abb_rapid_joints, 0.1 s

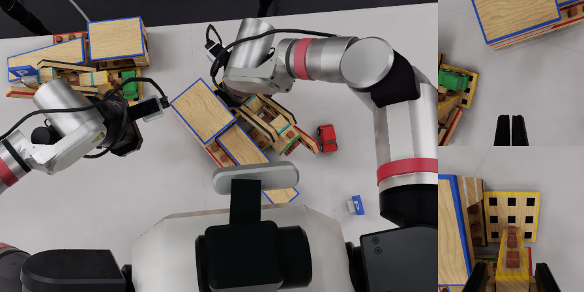R joints -94 -31 105 -71 91 -51 121, 372 -63 114, 1 0 -100, 57 -82 1, 47. L joints -41 63 -45 -115 -120 -65 -70, 301 188 174, 9 -25 -96, -95 -31 -1, 0. Camera 82 21 1224, 15 -2 -99, -10 -100 0
T_ROB_R: MoveAbsJ [-93.5,-30.6,104.6,-70.9,91.0,-51.0,120.9], vmax, fine, tool0;
T_ROB_R: g_MoveTo 47.3;
T_ROB_L: MoveAbsJ [-40.7,63.2,-45.0,-114.7,-119.5,-65.5,-70.4], vmax, fine, tool0;
T_ROB_L: g_MoveTo 0.0;

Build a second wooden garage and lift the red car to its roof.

T_ROB_R: MoveAbsJ [-89.8,-30.4,100.0,-69.5,95.0,-53.5,120.2], vmax, fine, tool0;
T_ROB_R: g_MoveTo 43.3;
